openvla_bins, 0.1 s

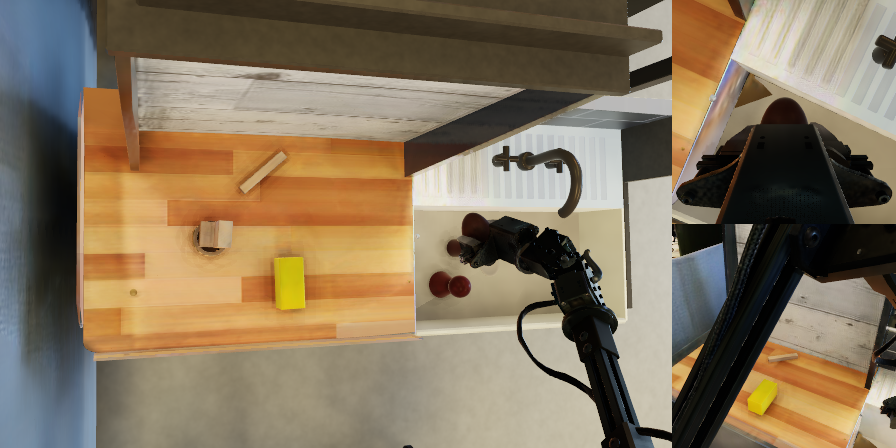R 181 16 754, -39 -22 89, 87 -42 28, 39. Camera 792, 30 -5 -95

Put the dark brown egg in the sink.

141 134 138 130 128 124 117
